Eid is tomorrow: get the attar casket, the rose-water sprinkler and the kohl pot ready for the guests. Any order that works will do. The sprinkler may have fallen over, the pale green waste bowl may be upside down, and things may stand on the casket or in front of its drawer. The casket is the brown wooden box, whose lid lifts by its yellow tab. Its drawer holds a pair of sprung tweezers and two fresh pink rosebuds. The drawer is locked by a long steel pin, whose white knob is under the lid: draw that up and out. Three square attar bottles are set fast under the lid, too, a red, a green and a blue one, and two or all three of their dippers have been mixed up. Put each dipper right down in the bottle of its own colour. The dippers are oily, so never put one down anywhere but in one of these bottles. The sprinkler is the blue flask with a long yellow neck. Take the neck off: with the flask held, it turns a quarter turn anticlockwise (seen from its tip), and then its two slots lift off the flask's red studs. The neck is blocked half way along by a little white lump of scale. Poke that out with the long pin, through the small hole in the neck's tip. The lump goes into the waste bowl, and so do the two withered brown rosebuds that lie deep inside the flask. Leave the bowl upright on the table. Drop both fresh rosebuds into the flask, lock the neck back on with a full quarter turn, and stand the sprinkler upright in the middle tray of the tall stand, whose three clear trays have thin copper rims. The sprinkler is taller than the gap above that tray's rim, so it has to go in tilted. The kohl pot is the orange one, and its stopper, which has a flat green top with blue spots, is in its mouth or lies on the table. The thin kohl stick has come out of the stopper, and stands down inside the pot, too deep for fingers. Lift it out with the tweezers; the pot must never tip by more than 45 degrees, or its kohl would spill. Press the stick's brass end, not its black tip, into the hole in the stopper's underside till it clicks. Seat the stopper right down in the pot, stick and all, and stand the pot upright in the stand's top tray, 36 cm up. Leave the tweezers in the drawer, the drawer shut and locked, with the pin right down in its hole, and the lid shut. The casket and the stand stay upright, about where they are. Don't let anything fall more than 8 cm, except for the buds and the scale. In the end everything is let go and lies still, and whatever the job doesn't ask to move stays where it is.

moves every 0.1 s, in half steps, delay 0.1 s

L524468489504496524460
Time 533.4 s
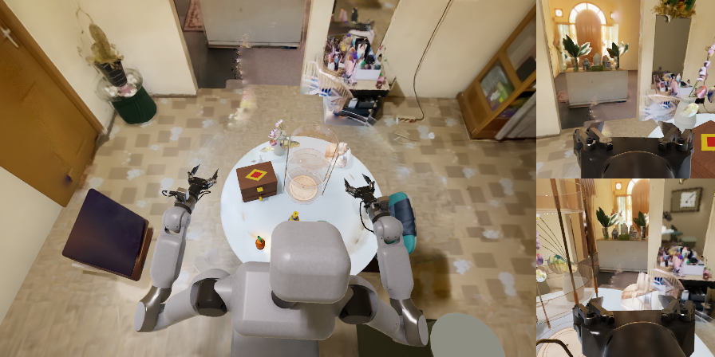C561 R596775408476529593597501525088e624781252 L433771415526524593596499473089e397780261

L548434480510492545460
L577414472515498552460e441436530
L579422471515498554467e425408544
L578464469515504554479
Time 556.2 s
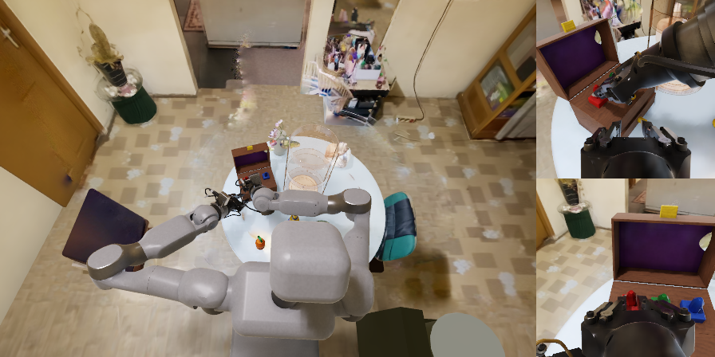C561 R473803418468566568591500542015e585742354 L476802392547565560579501438031e375725291

hold
hold
R500502500500498500517
R500502500500498500517
R503500501500500500513
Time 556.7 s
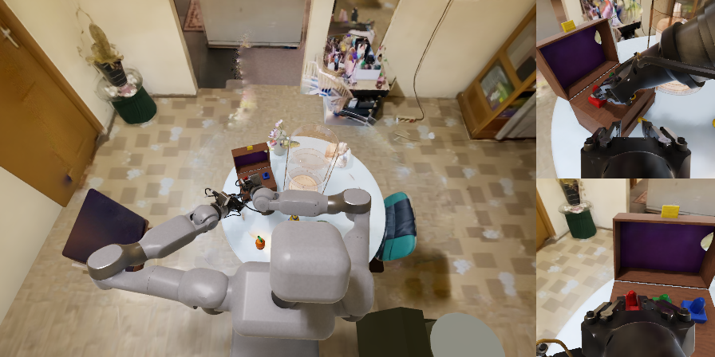C561 R472803417468566568590500543027e585742354 L476802392547565560579501438031e375725291

hold
hold
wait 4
R504488488
R510474475
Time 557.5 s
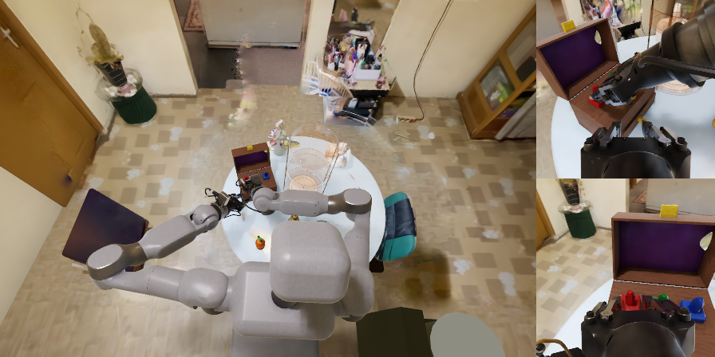C561 R473803417468566568591500542031e587741353 L476802392547565560579501438031e375725291

R527440456492502507500
R542414444484504514500
R558456438477508523500e588516462
R568514429470510530500e602548440
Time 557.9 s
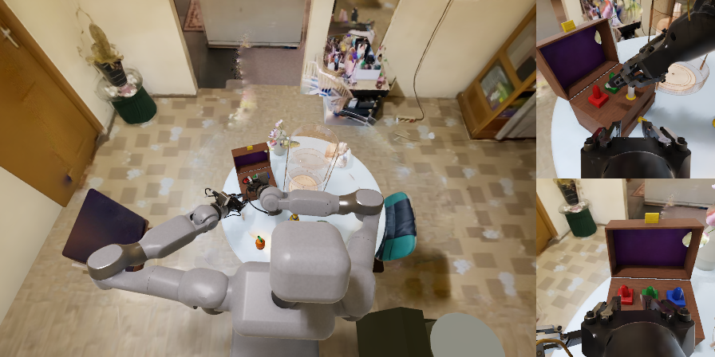C561 R482791408464569563591513538031e598741349 L476802392547565560579501438031e375725291

R565580432471510525500
R549594446480508520500
R537614455484506514500 L532482542
R536622464487506511500e536566440 L564462583500498500500
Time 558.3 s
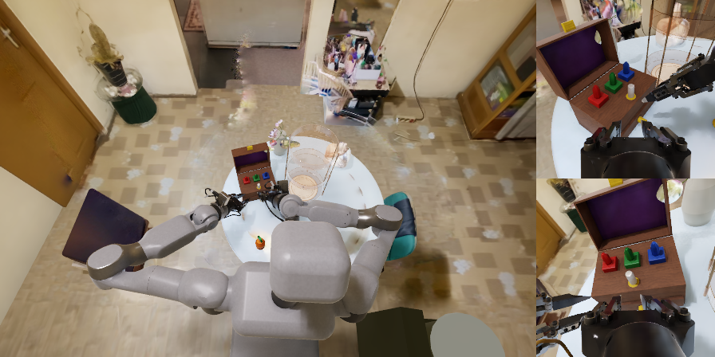C561 R493809397456572553590533529031e613750338 L478803393546566559579500439031e376725294

R520576478491504505500e516548462 L551460569
R510530492494504502500 L515480529
R497494503 L496500506
L497500503
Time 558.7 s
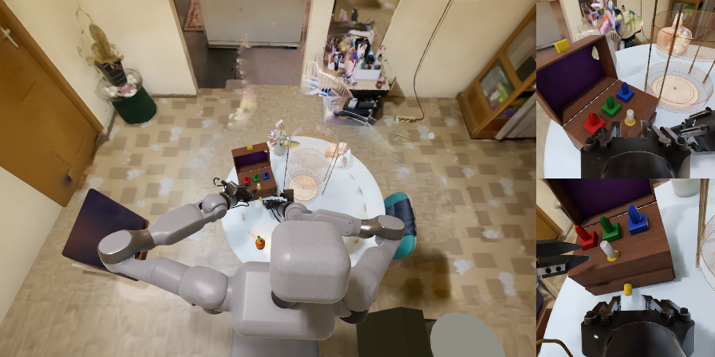C561 R496819394455573552590536526031e616757332 L485798402547564561579500439031e379727304

L497500503
hold
R489512506 L508508510
R482522515 L517518517
R489518510 L514514510
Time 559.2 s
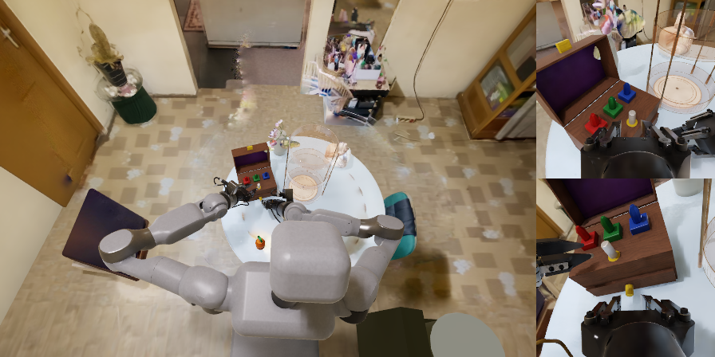C561 R493820395455573551589537526031e615758333 L486799404546564561579501439031e379728306

R495518510 L510516509
R491518512 L509516514
R489520510 L511518513
R494512506 L505510507
